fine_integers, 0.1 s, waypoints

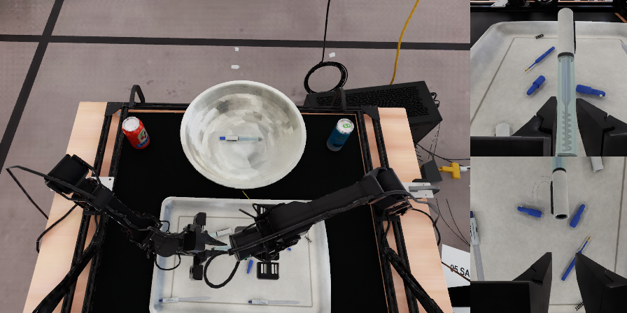R -150 -57 142, 2 12 -99, 100 -1 2, 17. L -148 50 72, 0 -94 -34, -100 0 -1, 13. Camera -307 12 1024, 43 1 -90, 2 -100 0
-14959,-5658,14152,-21735,-21573,-1542,1746,-14775,5015,7177,14556,-14667,10329,1344

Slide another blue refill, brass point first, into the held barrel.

-14956,-5665,14270,-21759,-21451,-1593,1908,-15169,10025,7366,14547,-14578,10336,0
